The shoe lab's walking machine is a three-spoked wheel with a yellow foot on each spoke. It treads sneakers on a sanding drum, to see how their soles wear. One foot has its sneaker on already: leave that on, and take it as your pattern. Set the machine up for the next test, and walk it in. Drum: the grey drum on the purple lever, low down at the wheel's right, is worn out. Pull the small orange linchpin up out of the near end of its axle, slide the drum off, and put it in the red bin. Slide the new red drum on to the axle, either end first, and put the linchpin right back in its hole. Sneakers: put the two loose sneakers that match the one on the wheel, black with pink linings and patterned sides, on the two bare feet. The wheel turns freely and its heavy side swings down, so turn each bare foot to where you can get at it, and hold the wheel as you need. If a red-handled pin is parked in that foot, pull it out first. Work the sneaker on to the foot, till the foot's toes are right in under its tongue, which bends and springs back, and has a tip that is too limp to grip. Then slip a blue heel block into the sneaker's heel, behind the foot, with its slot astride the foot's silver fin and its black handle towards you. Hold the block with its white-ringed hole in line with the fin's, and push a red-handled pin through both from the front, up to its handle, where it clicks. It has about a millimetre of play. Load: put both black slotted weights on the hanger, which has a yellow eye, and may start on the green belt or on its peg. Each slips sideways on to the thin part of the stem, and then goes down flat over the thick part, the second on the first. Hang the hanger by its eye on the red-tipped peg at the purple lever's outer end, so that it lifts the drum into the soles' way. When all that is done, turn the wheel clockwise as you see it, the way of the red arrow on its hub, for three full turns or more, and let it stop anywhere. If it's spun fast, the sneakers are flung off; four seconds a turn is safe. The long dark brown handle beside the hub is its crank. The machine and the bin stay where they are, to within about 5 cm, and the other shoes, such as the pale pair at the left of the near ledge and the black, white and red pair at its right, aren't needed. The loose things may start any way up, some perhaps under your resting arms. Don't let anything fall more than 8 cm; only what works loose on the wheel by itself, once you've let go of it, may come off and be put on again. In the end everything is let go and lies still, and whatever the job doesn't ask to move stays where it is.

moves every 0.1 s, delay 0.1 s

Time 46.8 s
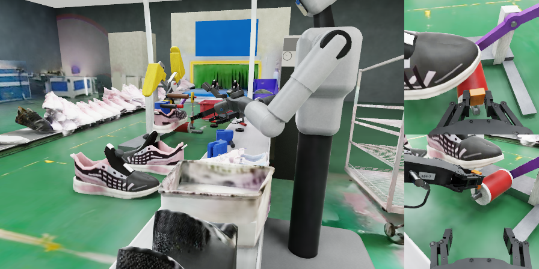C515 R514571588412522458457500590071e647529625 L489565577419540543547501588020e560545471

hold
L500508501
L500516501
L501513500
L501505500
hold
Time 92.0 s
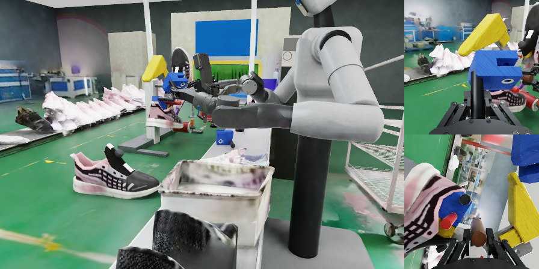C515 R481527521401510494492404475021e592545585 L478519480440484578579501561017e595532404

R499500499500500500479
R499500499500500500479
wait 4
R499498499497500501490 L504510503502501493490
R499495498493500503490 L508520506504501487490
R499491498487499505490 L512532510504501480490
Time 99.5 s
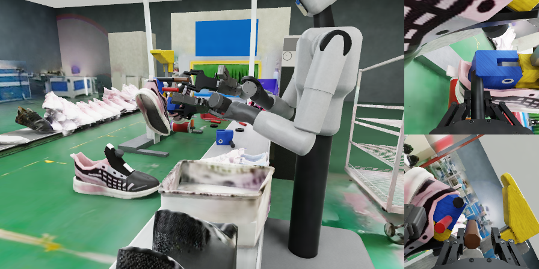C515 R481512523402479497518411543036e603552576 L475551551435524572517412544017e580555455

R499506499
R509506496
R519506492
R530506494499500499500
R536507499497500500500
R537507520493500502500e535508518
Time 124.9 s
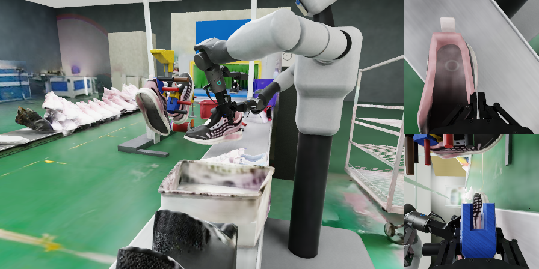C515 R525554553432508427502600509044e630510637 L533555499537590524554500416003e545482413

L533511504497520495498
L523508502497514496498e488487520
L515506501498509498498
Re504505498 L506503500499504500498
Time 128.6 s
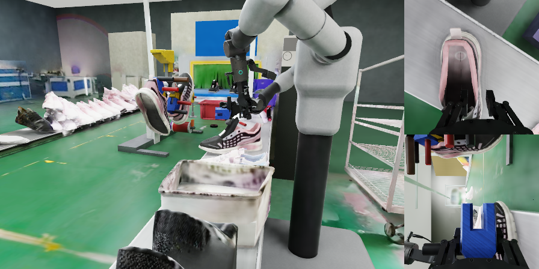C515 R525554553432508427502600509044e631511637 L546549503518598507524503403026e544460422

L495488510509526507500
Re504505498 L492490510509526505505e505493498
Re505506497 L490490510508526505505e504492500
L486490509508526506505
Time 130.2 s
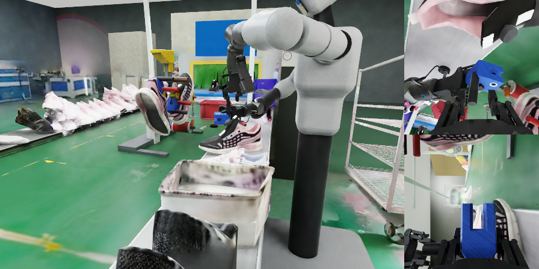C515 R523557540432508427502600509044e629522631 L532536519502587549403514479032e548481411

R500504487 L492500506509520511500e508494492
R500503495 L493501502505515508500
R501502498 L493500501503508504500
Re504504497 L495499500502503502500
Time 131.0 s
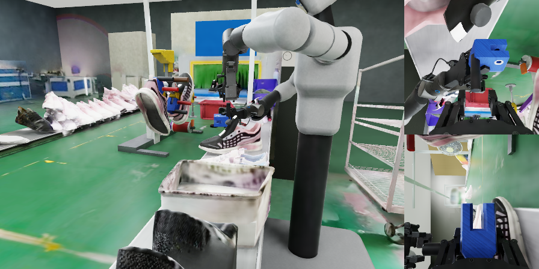C515 R523559535432508427502600509044e629526629 L529536522504581559400500506032e550482408

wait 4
L501506504
L501513509
L505521514
L505525516
L505523515
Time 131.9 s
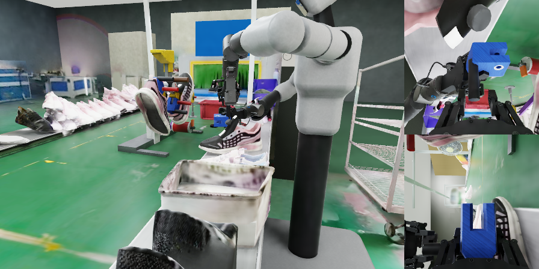C515 R523559535432508427502600509044e629526629 L529542526503581559400499506032e548483411

L504519513
L502514510
L502511507
L501506504499500499468e496497505
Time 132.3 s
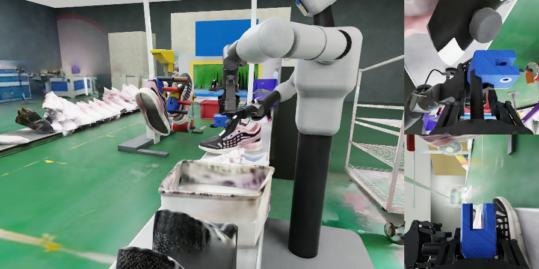C515 R523559535432508427502600509044e629526629 L529548531503581559400500506032e544486415

L501502502499500499468e498496503
L499499501500500500481
L500499501500500500484
L500499501500500500484
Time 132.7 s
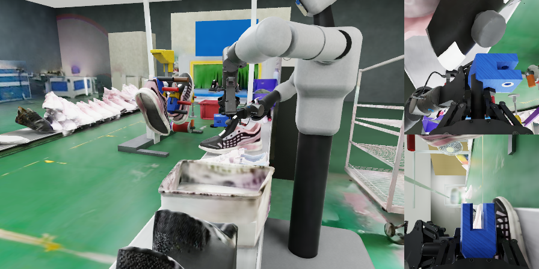C515 R523558535432508427502600508044e629526629 L530550531504581558400501506017e543485416

L501499501500500500484
hold
hold
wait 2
R500500500500500500514
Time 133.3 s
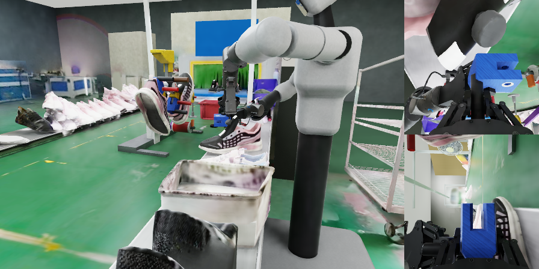C515 R523558535432508427502600508044e629526629 L530550531504581558400501505017e543485416

R500500500500500500514
R500500500500500500512
hold
hold
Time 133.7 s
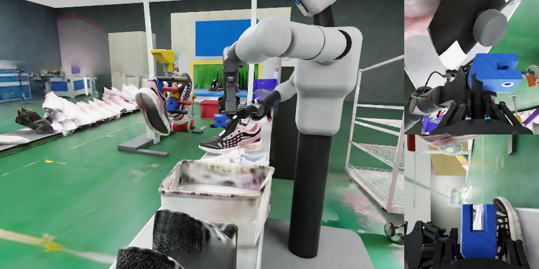C515 R523558535432508427502600508056e629526629 L530549531504581558400501506017e543485416

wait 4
R507499507
R514499515
R524499522501498501500 L499492496
R529497525502496502500 L499483493
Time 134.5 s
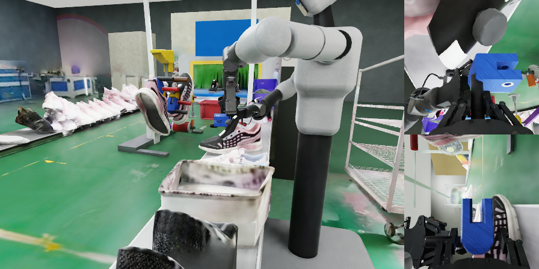C515 R527558539433507426501600508056e632522631 L530549531504581558400501506017e544485415

R532498518506487507500 L496475490502498500490
R533498509509480511500 L494471488503496499490
R526498508510479513495 L489477490507488495490
R522498506510480515495e497498501 L484483494512482492490
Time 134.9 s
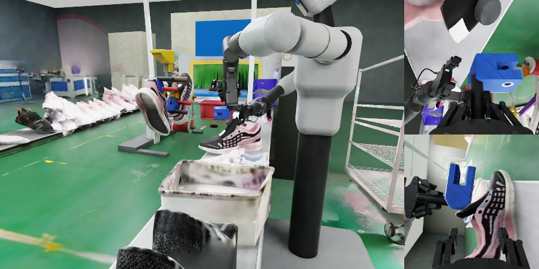C515 R541557544450507414486598516056e636515635 L529539528503579561400503501017e548483411

R515497503510482518492e494504499 L482491493513479490490
R510495500509483520495 L482493493513478489490
R507495497509484521493 L483493491513478487490
R504495495508485522495 L484493489512479485490
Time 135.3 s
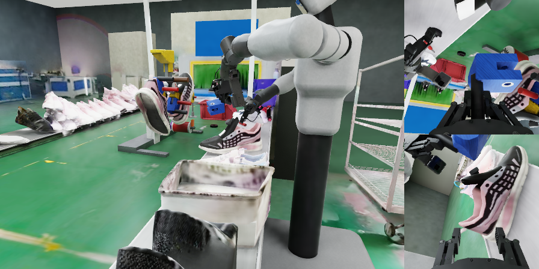C515 R549556544474510404455587521047e633515635 L522533526494565575406521474017e556486403

R504495493506486523494 L483493487510479483490
R504497491506486524500 L483491486510480482490
R506498490506485524500 L482491484509481481490
R507497490505485523500 L480492482509481480490
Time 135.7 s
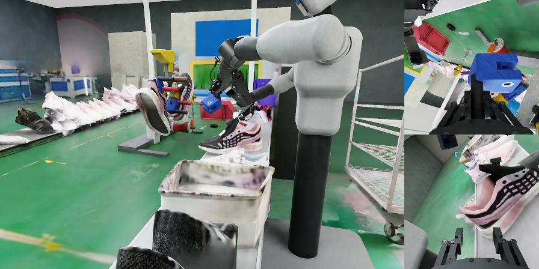C515 R552555541491514401424563515041e626517634 L517529522486555582426549455017e564487397

R508498491504484523500 L480491481509481480490
R509499490504484523500e484508494 L480492480508482479490
R507497490503483522500 L479492479508483479490
R505494490502482522500 L478492477508483479490
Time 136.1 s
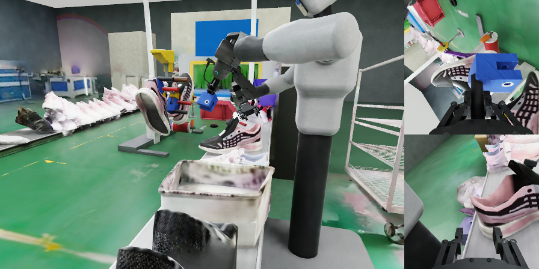C515 R556555537510520403406534497041e619520631 L510524515481548585458575448017e570487394

R498493492502484519500 L478493476508484478490
R495492493501486515500 L478494475509484478490
R493493495500489510500 L478495474509485478490
R494495496500492507500e478488499 L478497474509485478490
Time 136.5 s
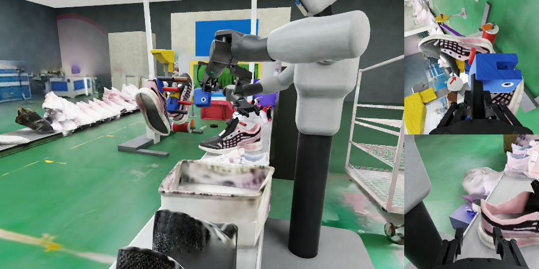C515 R556552533526526407404509475041e610521628 L502520507477543587497589455017e574486393

R496498499501497504500e486483504 L478498474510486478490
L478500474511486477490
R501501502 L479502474512486477490
L479503475513487478490
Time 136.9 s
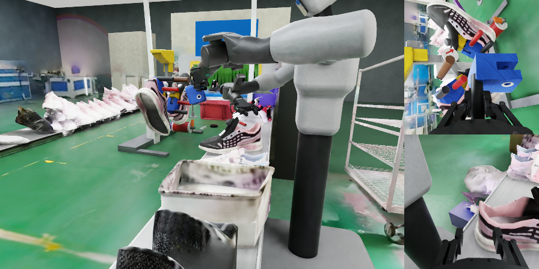C515 R555551533529528409404505471041e605518628 L494517498473536589535590475017e576486392

Re495488504 L480504476514488478490
Re494486505 L481505477514488478490
L483506478515489479490
L485507480516489480490
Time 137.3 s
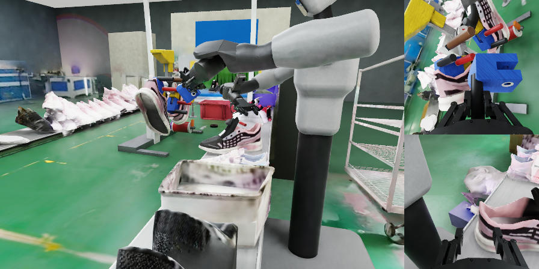C515 R555551533529528409405505471041e603514629 L485516489466522591567574506017e577486391

L487508482517490480490
Re495489503 L488508484518490481490
Re494487503 L490508488519490482490
L493508491520491482490
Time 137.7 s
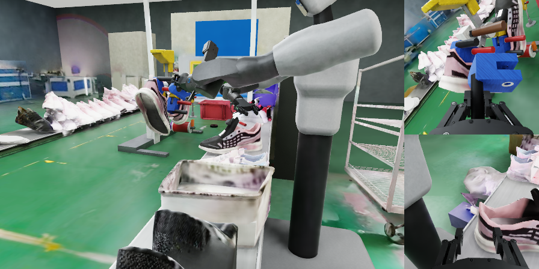C515 R555551533529527408404505471041e603513630 L480517483458509590579552532017e577487391

L496509494521491483490
L497508496522491485490
L500508499519493487490
Re495490502 L500508499516494488490
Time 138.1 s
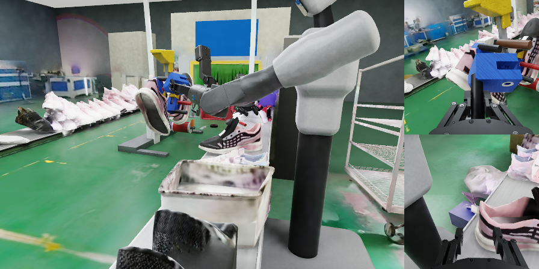C515 R555551533529528409404505471041e602510630 L477518480445489583581516556017e576488392

Re494488502 L500506500511496491490
L501506501507497494490
L501503500504498497490
L502503500
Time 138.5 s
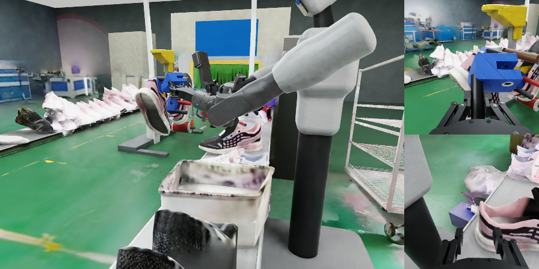C515 R555551533529528409404505471041e601508631 L477518480440484578579502561017e575488392

L501502500
L501502500
L501502500
L501502500
L501502500
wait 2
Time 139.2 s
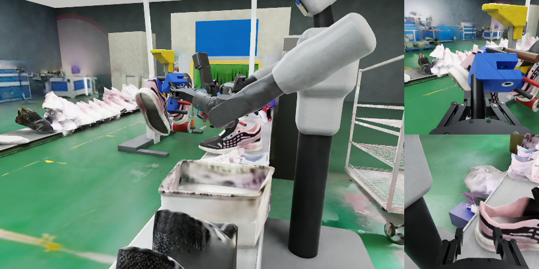C515 R555551533529528409404505471041e601508631 L477519480439484578579501562017e575489392

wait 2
R502501491
R505502483
R511503472
R513504467
R514505465499499499500
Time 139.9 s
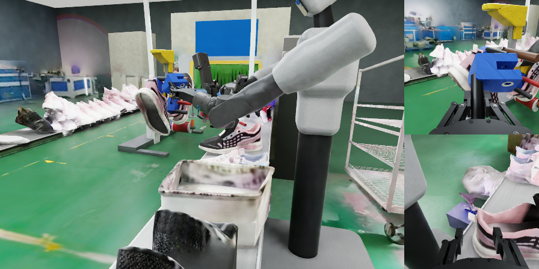C515 R557552525528528408404504472041e599509630 L477519480439484578579501562017e575489392

R513505466
R511513475
R509520484
R505521491
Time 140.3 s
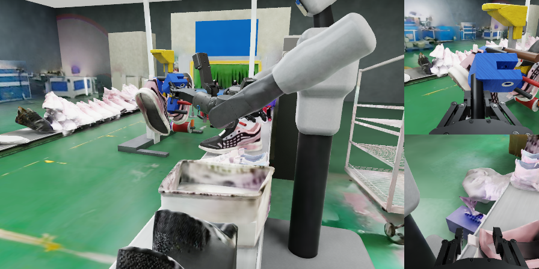C515 R561557513528527408404504472041e596513626 L477519480439484578579501562017e575489392

R504517494
R502509497499499500460
R502504499499499500460
R501501499500500500472
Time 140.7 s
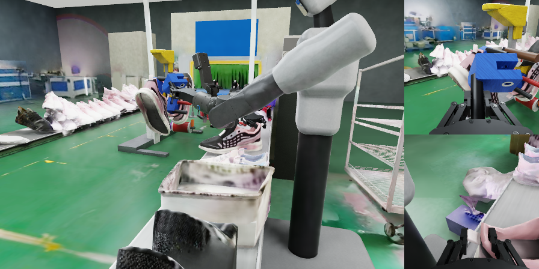C515 R561561512529527408404504471018e596516625 L477519480439484578579501562017e575489392

R502500499500500499492
hold
hold
hold
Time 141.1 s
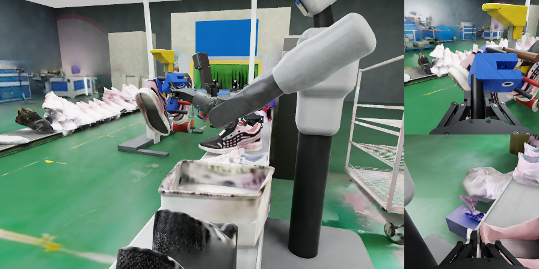C515 R561561512529527408404505472004e596516625 L477519480439484578579501562017e575489392

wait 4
Le502503499
Le503506499
Le505509499
L501502499e507512498
L501503499e508516498
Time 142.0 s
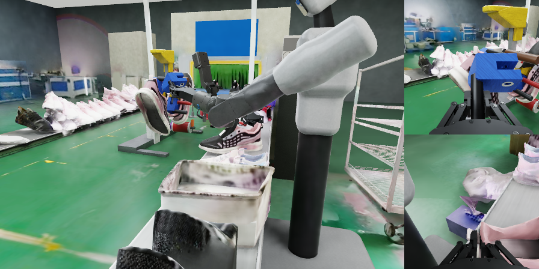C515 R561561512529526408404505472004e596516625 L477518480439483578579501562017e576490392

L502505500e512522498
L502505499e518531498
L501504496e523538499
L500503493e525540502
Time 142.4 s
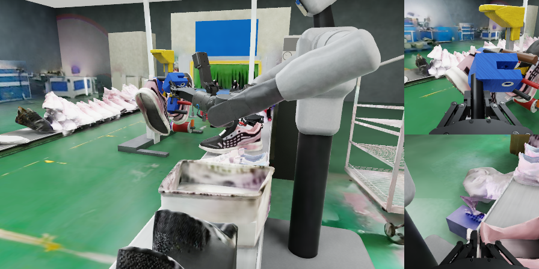C515 R561561512529526408404505471004e596516625 L477519482441484579580501560017e580498392

L499501492e523538504
L499499495e518534507
L499497498e514532510
L499497499e511526509
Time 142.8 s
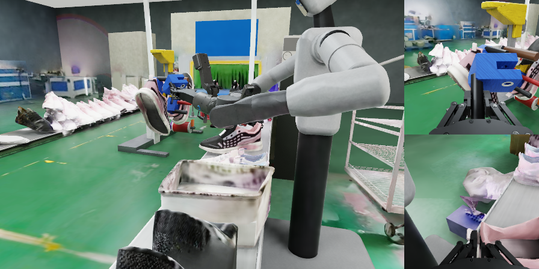C515 R562561512529526408404505471004e596516625 L477520480440485578579501561017e588512394

L499497499
L500497499
L500497500
hold
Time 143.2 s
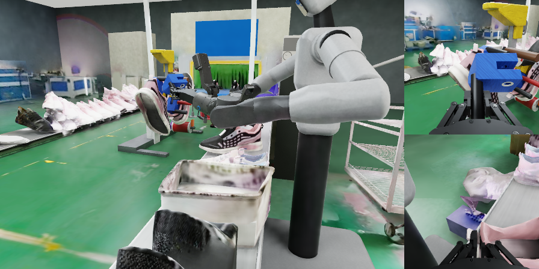C515 R562561512529526408404505471004e596516625 L477520480439484578579500562017e590517396

hold
hold
R500490500
R500479500
R496466502500500502496
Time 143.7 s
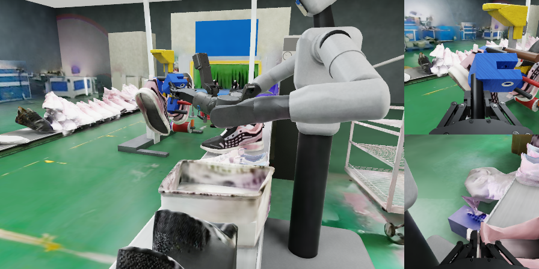C515 R563559512530527408405506471004e596515625 L477519480439484578579500562017e590517396

R494458502499501504496
R493459505497501510496
R492465509496501515496
R489472514495501522496
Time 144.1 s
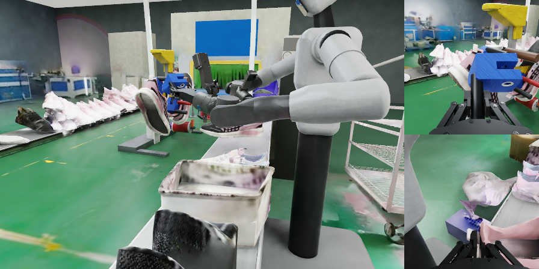C515 R563545513528527408405498470004e598510629 L477519480439484578579500562017e590517396

R489476517493501527496e521498511
R487478517493501528496e523500509
R486479515493502527496
R482479513494504528496
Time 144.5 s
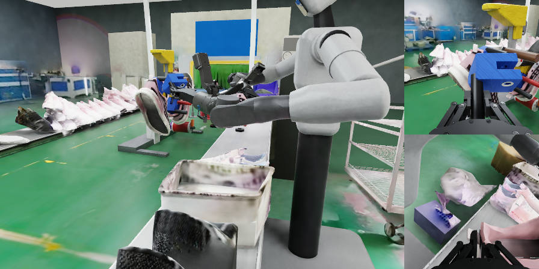C515 R559537519518527405413460472004e606508633 L477519480439484578579500562017e590517396

R480479512496505528496
R477478510497505528496
R474477509497506528496
R472477508498507528496
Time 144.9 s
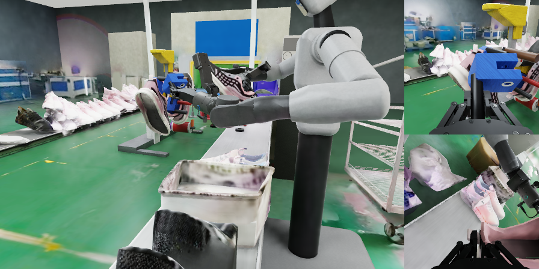C515 R551530523502526403435427479004e611507635 L477519480439484578579500562017e590517396

R471477507499508528496e510508500
R470476505500508528496e507510498
R469476504500508527496
R468475503502508527496
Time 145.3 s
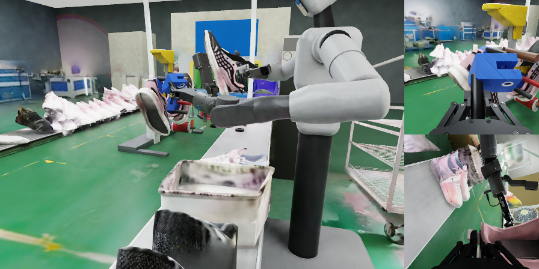C515 R539523525481522404467407484004e615509636 L477519480439484578579500562017e590517396

R466476502503509527496
R466474501504509527496
R466475500505510526496
R465474500506510526496e490514491
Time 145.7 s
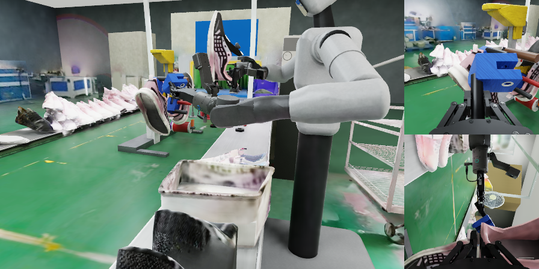C515 R525515525461518409503402480004e613512634 L477519480439484578579500562017e590517396

R466474499507509526496e487515490
R465472499507510525496
R464473499508511525496
R464472499510511525496
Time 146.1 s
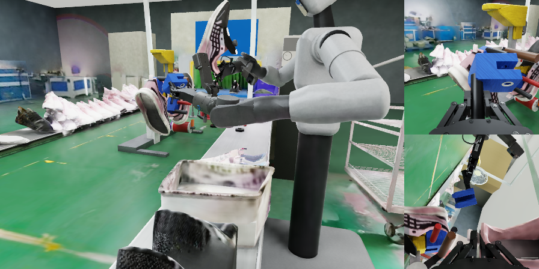C515 R511507524443510418535413465004e607516630 L477519480439484578579500562017e590517396

R465473499511511523496
R465473499513511522496
R465473499514511522496
R465472499514512521496
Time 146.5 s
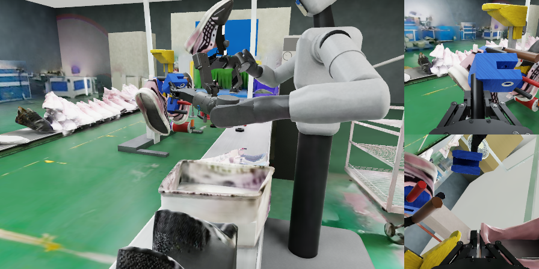C515 R497498523429503430553437444004e597516625 L477519480439484578579500562017e590517396

R466473500515513520496
R467472500516513519496
R467472501517513518496e473489483
R468472502518513517496e474486483
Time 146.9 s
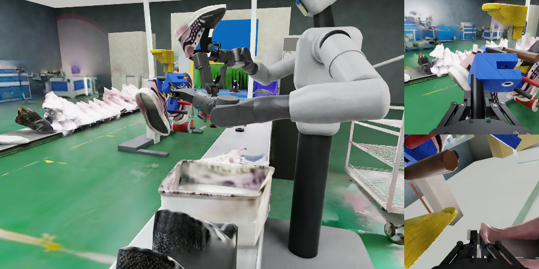C515 R483489522417496444554469422004e586513619 L477519480439484578579500562017e590517396

R469473503518514516496
R470472505519515515496
R471473505520515513496
R472472507520516512496
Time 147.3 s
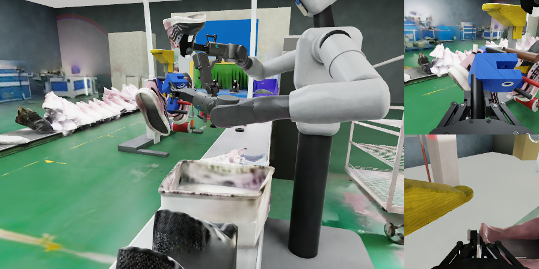C515 R470480523409490460539504408004e576506612 L477519480439484578579500562017e590517396

R472472508520516511496
R473473510520517510496
R474474512520518509496
R478476510518516508496
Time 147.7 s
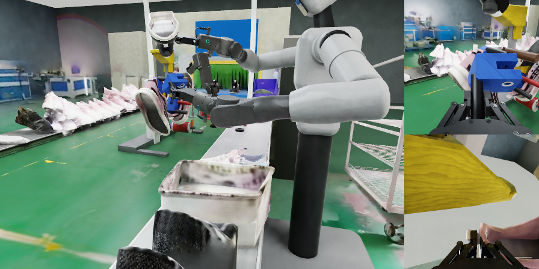C515 R459471526403485480514537408004e568496604 L477519480439484578579500562017e590517396

R481478509515514507496
R486483508511510505496
R490486507507507504496
R495490506503504502496
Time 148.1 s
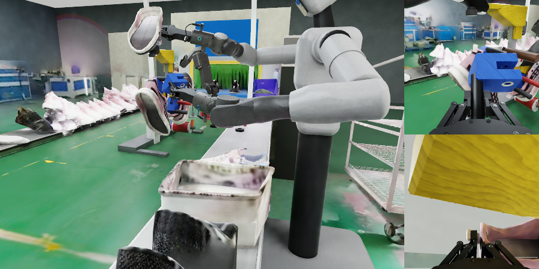C515 R452466528402481493495555417004e564489596 L477519480439484578579500562017e590517396

R498493504
R499494503
R499493503
R499493503
R499494503
R500494503
R500494503
R500494503
R499494503
R499494503
R500495503
R500495502
R500495502
R499495503
R499495503
R500495503
R500495502
R500495502
R500495503
R499495503
R506499514500506502496
R513503526499511503496
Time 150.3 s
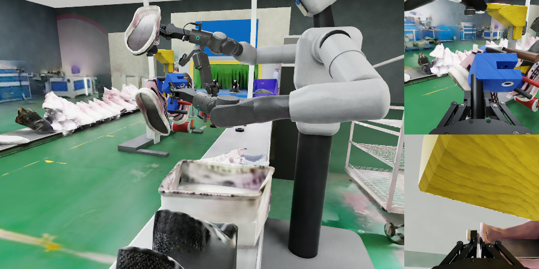C515 R452465530402480496491557418004e563488596 L477519480439484578579500562017e590517396

R516508529498512502496
R516508528498512502496
R515507528498510502496
R514508528499507501496
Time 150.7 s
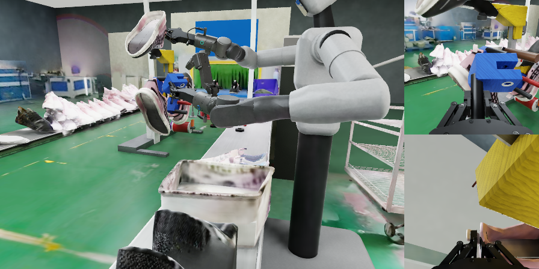C515 R458468541404476513476555420004e565493598 L477519480439484578579500562017e590517396

R511508528499504501496
R509508529
R508510528497501501496
R509508524495500502496e513516516
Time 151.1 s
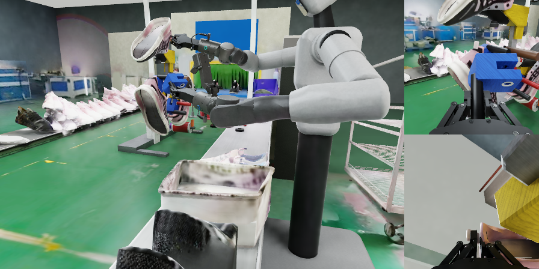C515 R462472552405476518471554421004e569497604 L477519480439484578579500562017e590517396

R508510522493500503496e512519512
R507511522490501504496
R506513520489501504496
R506513519489501505496
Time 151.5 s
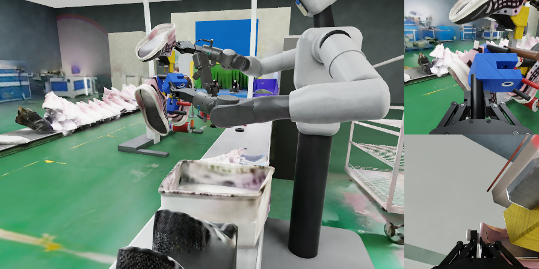C515 R466478559405475521470543415004e573504609 L477519480439484578579500562017e590517396

R505515519489501505496
R505516518488501505496
R504517516488501505496
R504518515489501505496
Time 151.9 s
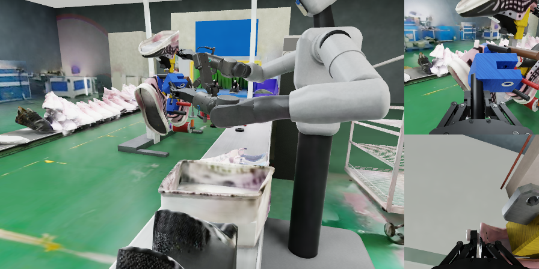C515 R468485565407472525468526409004e577511610 L477519480439484578579500562017e590517396

R503520515489501504496
R503521514489501504496
R502515511491501504496
R501512509493501502496
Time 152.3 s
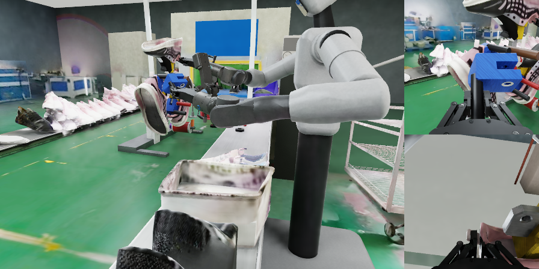C515 R469493569409471529467510406004e580517610 L477519480439484578579500562017e590517396

R500506507497501501514
R500501505499501500513
R499500504500501500510
R499500503
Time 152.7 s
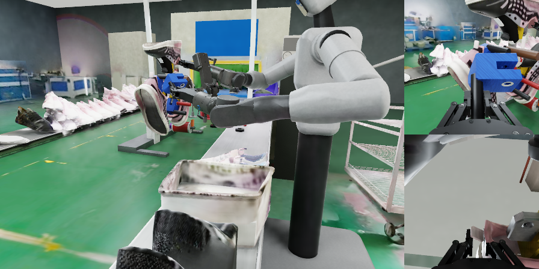C515 R469495570409471531466505406015e581519610 L477519480439484578579500562017e590517396

R499500503
R500500503
R500500503
R502505507498500499500
R505509512496500498500
R506512514495501497500
